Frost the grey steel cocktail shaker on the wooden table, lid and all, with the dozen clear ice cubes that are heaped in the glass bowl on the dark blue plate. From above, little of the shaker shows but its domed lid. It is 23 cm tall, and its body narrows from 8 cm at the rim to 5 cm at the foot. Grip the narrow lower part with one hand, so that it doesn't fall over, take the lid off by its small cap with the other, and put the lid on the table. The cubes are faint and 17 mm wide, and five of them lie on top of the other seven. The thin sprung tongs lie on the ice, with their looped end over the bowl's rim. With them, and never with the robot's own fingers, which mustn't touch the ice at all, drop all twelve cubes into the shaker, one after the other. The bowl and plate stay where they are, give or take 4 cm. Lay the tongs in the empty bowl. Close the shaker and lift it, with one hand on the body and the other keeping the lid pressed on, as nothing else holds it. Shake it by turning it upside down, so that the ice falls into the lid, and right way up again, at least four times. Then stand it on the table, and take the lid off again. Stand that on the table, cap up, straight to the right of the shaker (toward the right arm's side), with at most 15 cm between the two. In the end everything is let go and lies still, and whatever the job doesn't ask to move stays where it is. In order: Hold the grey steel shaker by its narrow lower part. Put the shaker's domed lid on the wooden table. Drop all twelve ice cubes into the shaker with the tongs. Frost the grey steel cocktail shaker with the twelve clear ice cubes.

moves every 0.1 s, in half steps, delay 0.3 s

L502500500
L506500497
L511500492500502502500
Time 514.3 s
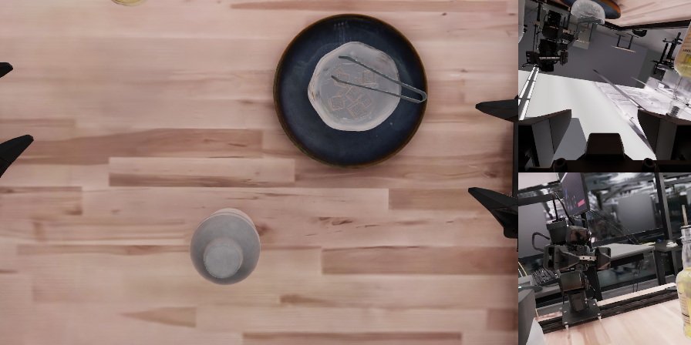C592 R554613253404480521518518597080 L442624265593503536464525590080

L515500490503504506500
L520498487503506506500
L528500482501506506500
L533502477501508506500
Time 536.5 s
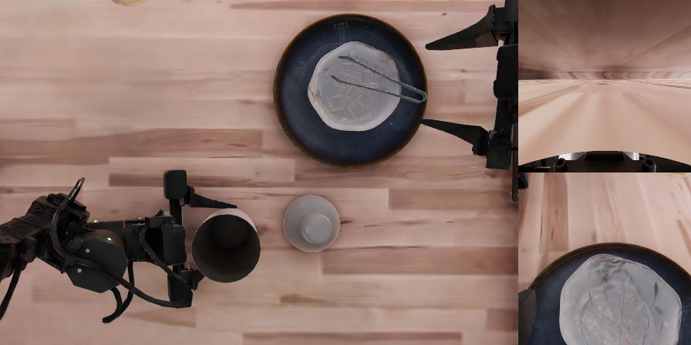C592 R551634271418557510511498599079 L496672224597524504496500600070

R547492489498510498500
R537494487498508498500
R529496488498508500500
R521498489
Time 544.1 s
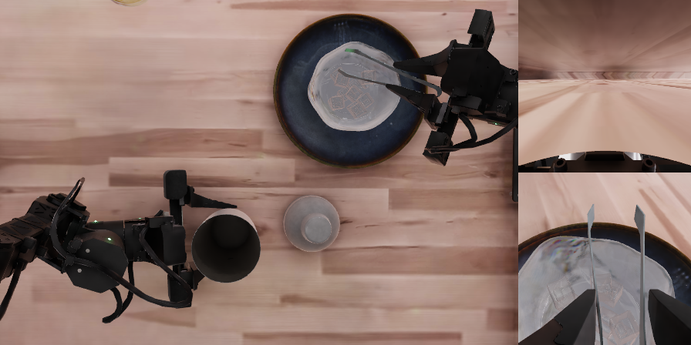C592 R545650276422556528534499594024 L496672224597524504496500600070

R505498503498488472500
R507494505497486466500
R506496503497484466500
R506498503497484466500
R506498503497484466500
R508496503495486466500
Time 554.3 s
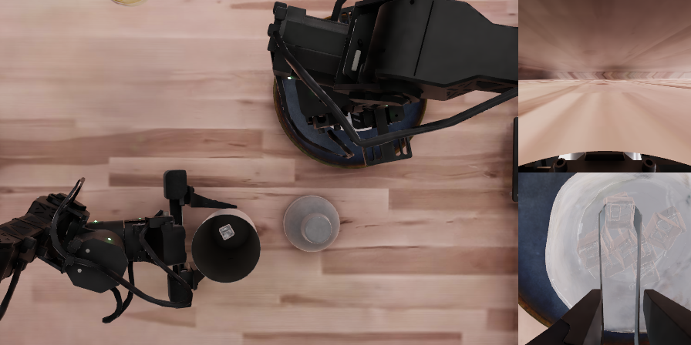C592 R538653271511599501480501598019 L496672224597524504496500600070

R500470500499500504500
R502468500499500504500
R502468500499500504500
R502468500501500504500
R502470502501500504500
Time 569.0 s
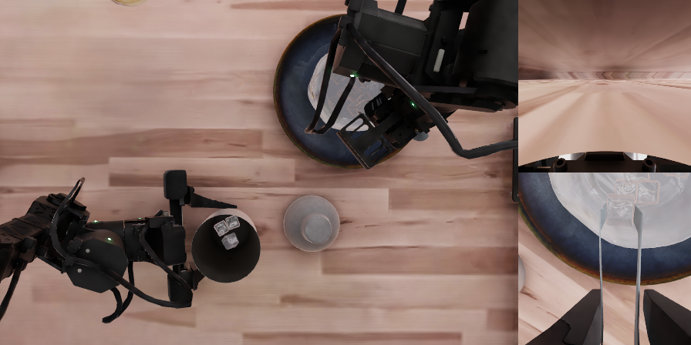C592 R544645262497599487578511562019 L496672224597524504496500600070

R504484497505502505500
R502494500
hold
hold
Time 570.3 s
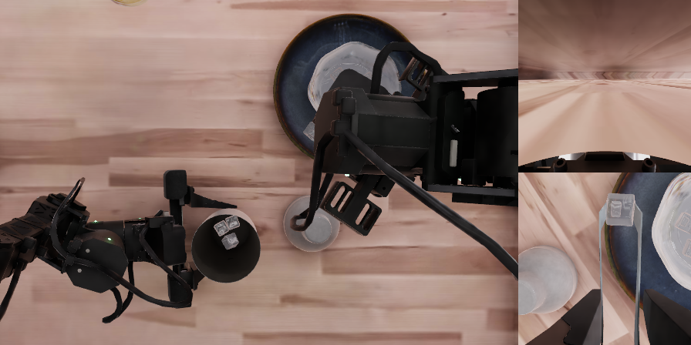C592 R526632251476597501548511587019 L496672224597524504496500600070

R458468419513466518500
R485488468505486507500
R497498494
hold
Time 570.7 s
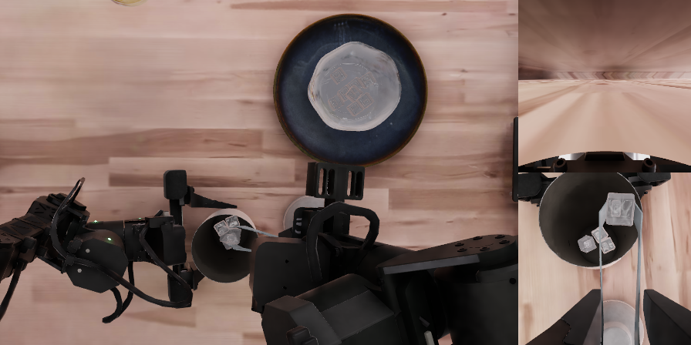C592 R508622226456590501504501600019 L496672224597524504496500600070

hold
hold
R500502500500500500504
hold
R500500500
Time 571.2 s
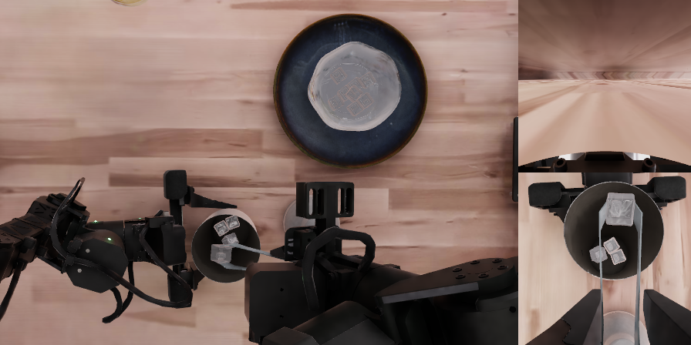C592 R507621224454589500501500600019 L496672224597524504496500600070

hold
hold
hold
hold
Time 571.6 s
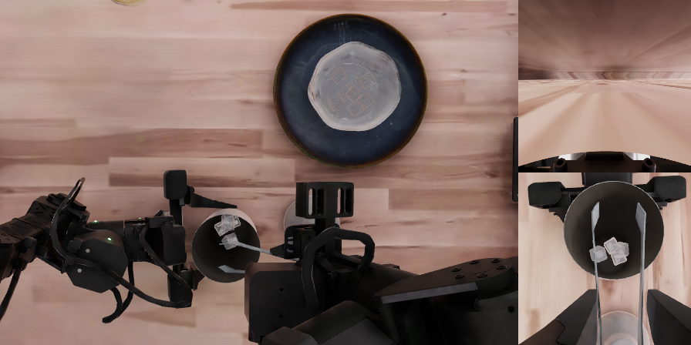C592 R507621224454589500501500600023 L496672224597524504496500600070

hold
R504508518499506496500
R521530562498518488500
R548560614494536475500
R579582648491550465500
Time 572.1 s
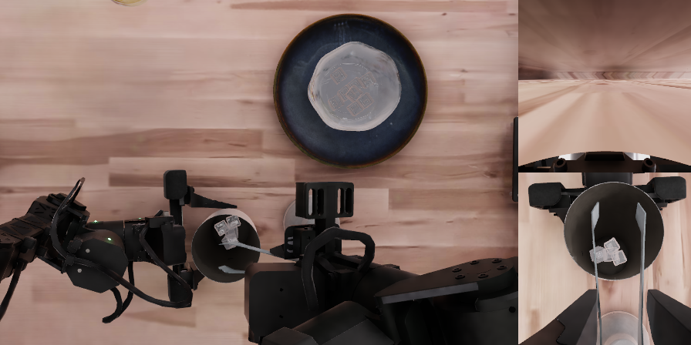C592 R507621224455589501501500600023 L496672224597524504496500600070

R609590654486558460500
R626586638482560460500
R630576607481558464500
R613558571482548472500
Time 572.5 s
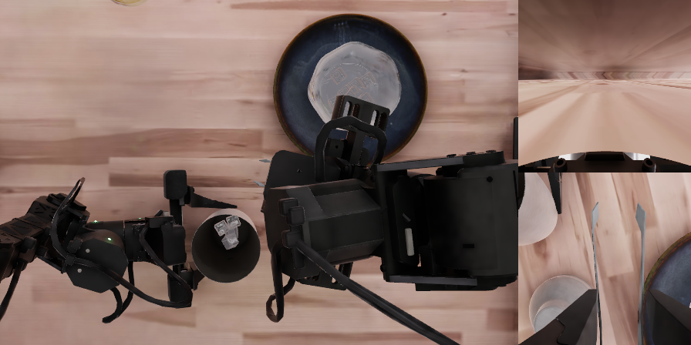C592 R515631243469595506523501597023 L496672224597524504496500600070

R574536536488530484500
R530514512495512493500
R506502501
hold
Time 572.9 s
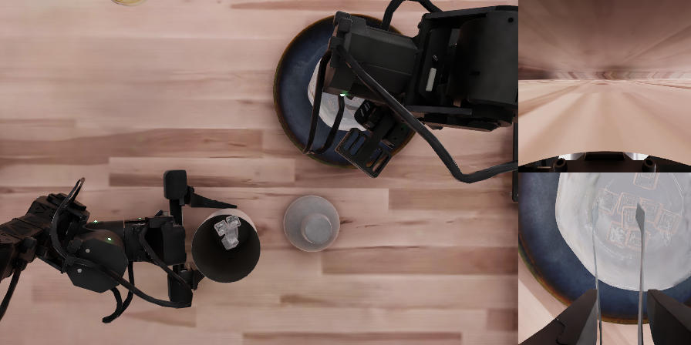C592 R542646267496600501561502579023 L496672224597524504496500600070

hold
hold
R500516500500498500500
R500546502502492502500
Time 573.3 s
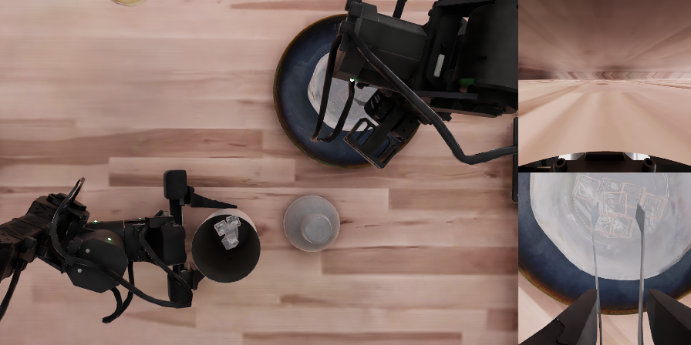C592 R544646268498600500564502577023 L496672224597524504496500600070

R500554502502488502500
R500532500500492500500
R500508500
hold
hold
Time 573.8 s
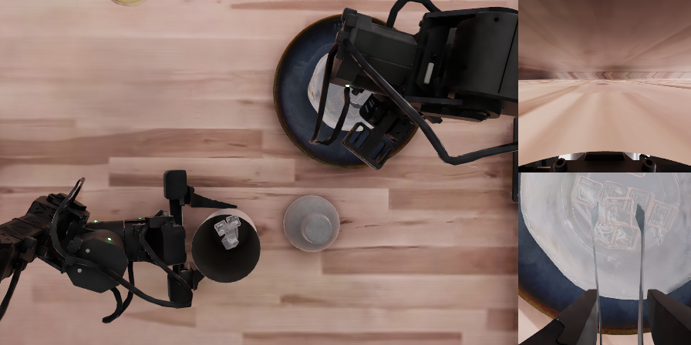C592 R544653268496600500560502580023 L496672224597524504496500600070

hold
hold
R500500500500500500494
R500500500500500500494
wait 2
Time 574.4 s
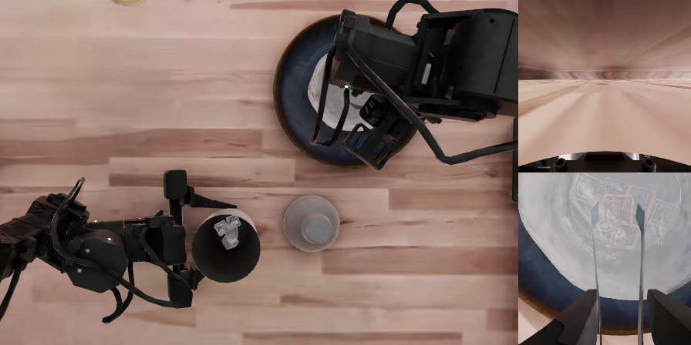C592 R544654268497600500559502581022 L496672224597524504496500600070

hold
hold
R500488500
R500476500
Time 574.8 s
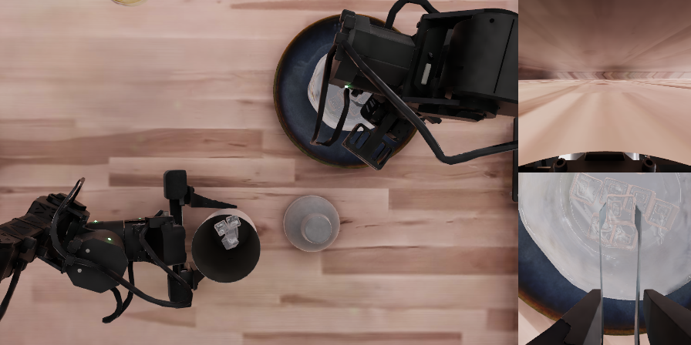C592 R544654268497600500559502581019 L496672224597524504496500600070

R500468500
R502468500
R502470500
R502470500
R502480500
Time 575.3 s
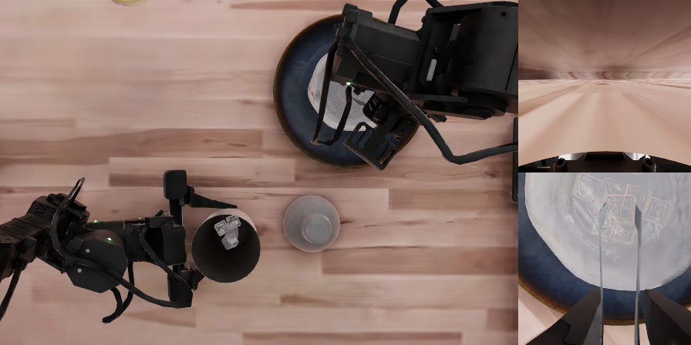C592 R544650268498600500559502581019 L496672224597524504496500600070

R500480500500502500500
R500474502
R500470502
R502472502498502500500
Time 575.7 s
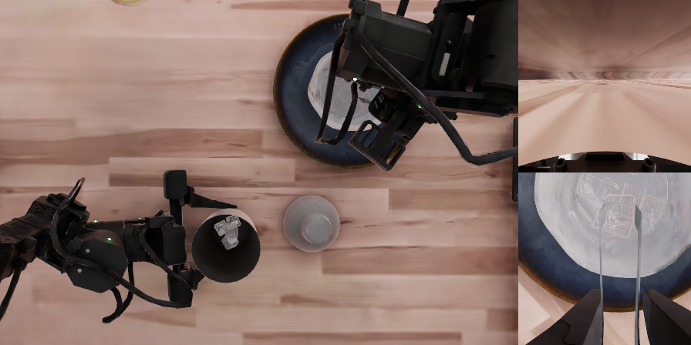C592 R544644268497600500559502580019 L496672224597524504496500600070

R502470500
R502470502
R502480502
R500492500
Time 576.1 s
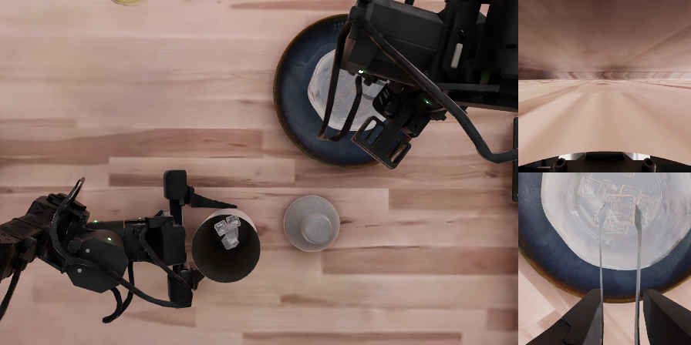C592 R544639268497600500561502580019 L496672224597524504496500600070

hold
hold
hold
R480496489501490506500
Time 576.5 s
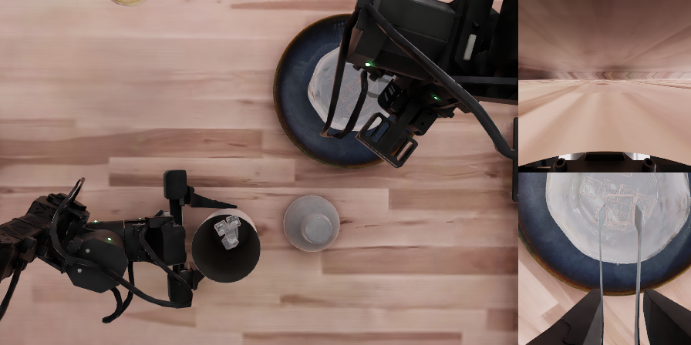C592 R544635268497600499561502579019 L496672224597524504496500600070

R427482458505460520500
R370462409509426537500
R341444361513404551500
R350434325514400555500
R387436328511414547500
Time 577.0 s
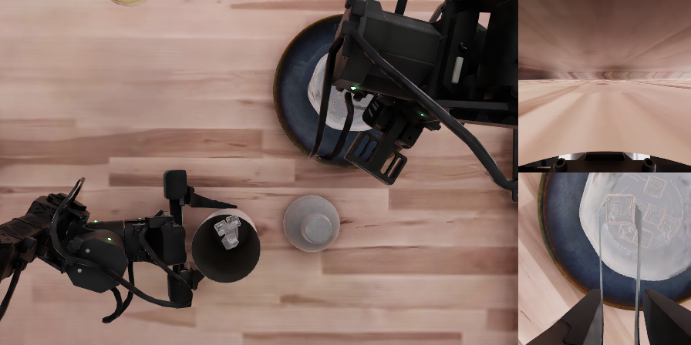C592 R535633263488599500546505589019 L496672224597524504496500600070

R436456376506442531500
R477482449502476514500
R495496491
hold
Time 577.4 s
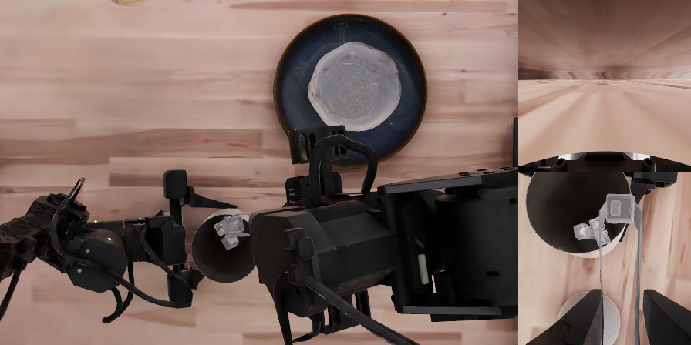C592 R508622231459590489482503598019 L496672224597524504496500600070

hold
hold
hold
R500498500500500500504
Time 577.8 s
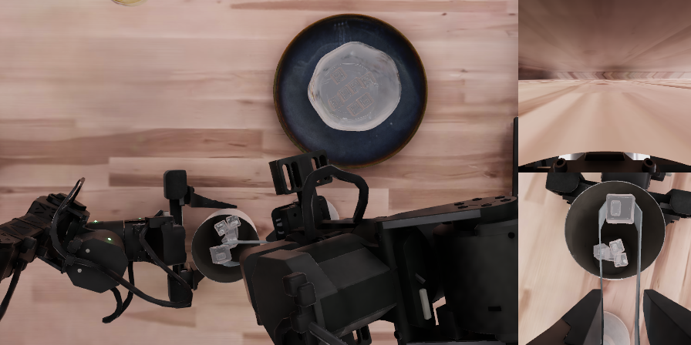C592 R506621227456589487476502597019 L496672224597524504496500600070

hold
hold
hold
hold
hold
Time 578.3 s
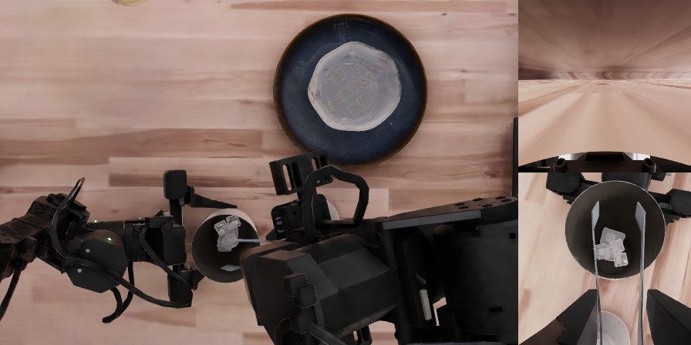C592 R507621227456589487476502597023 L496672224597524504496500600070

hold
hold
hold
R501502508502500498500
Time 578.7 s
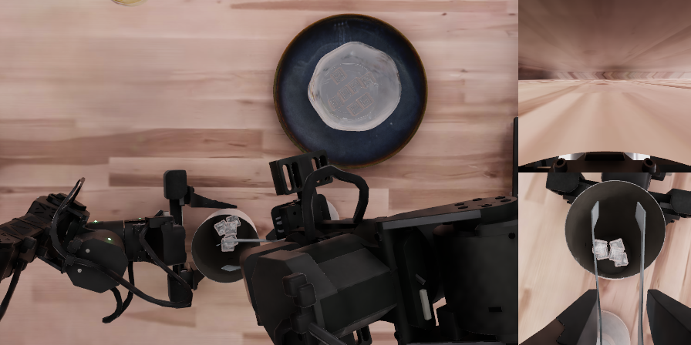C592 R507621227456589487476502597023 L496672224597524504496500600070

R506514529507498495500
R514526559515496490500
R526540585520494483500
R541548603523492479500
R557554615522490473500
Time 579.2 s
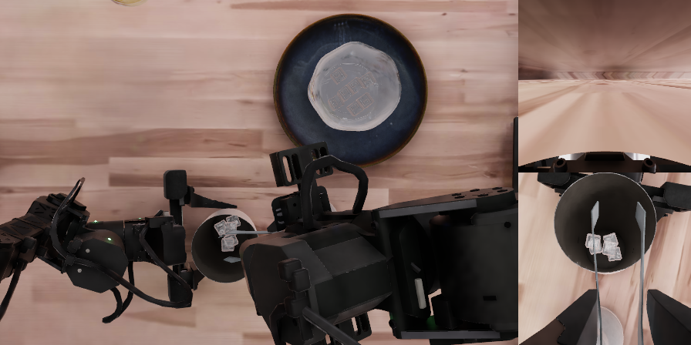C592 R507623231458590489475500597023 L496672224597524504496500600070

R569554620522488469500
R581552618517486465500
R590548607513486464500
R596544594507486465500
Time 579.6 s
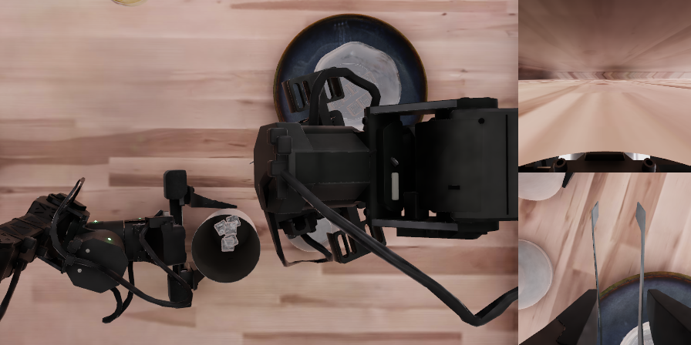C592 R516632252473596500469491595023 L496672224597524504496500600070

R596538579503484467500
R590532564500486470500
R577526548496488474500
R559516532496492482500
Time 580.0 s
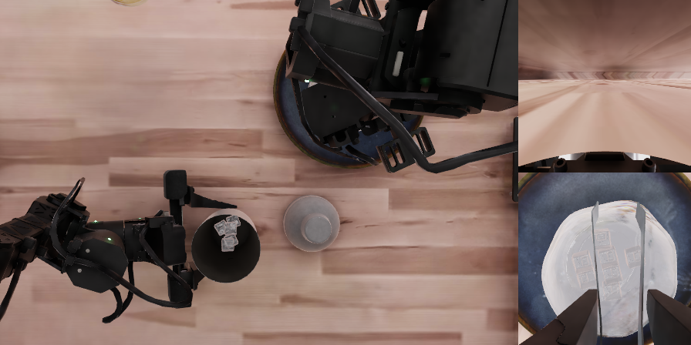C592 R534641273496600506457493590023 L496672224597524504496500600070

R537510517497494490500
R515504506
R504502501
hold
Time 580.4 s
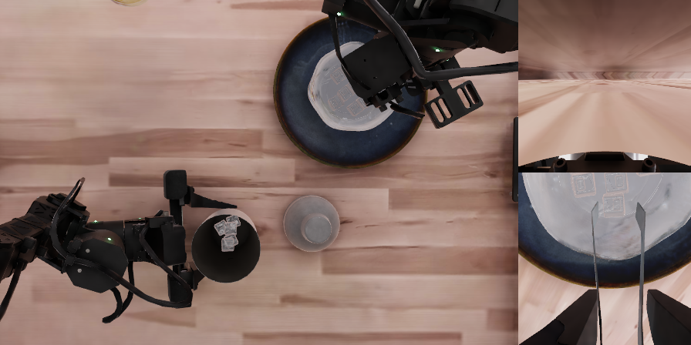C592 R548645282511599503450502587023 L496672224597524504496500600070

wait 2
R498524502500496498500
R495568507502490498500
R497582506502488498500
R500548502500492500500
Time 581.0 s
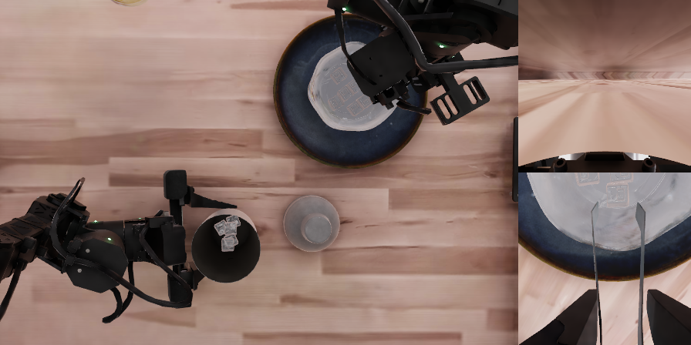C592 R549646282512599503449503586023 L496672224597524504496500600070

R500510500
hold
hold
hold
